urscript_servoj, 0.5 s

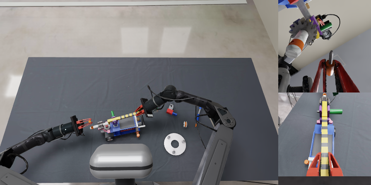R joints 36 145 -78 26 -55 133, 427 -44 229, -18 68 -71, 97 26 1, 14. L joints -6 116 -73 -114 46 -10, 380 208 241, 24 -95 20, 85 30 42, 12. Camera 65 -30 1208, 45 -3 -89, -3 -100 2
servoj([0.6367, 2.5344, -1.3581, 0.4496, -0.9568, 2.3230]) # right
rq_move(219) # right
servoj([-0.1068, 2.0303, -1.2680, -1.9848, 0.8028, -0.1779]) # left
rq_move(223) # left

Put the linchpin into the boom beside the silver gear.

rq_move(255) # right
servoj([-0.0765, 2.0151, -1.2279, -2.0334, 0.8256, -0.3912]) # left
rq_move(255) # left
